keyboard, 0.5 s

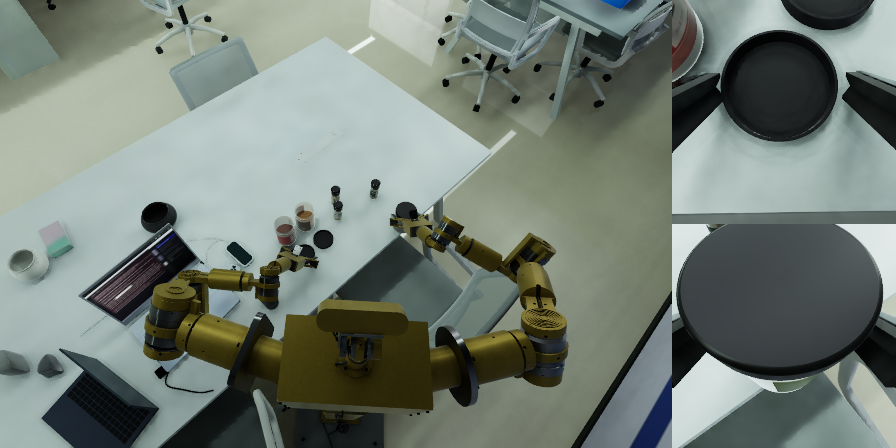R 295 1329 772, -10 70 70, 99 0 14, 82. L -112 1415 631, 23 82 52, 92 0 -40, 89. Camera 1423, 1 88 48, 100 -1 0

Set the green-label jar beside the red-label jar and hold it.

R> a96 r12 s60 q24 x41 L> z2
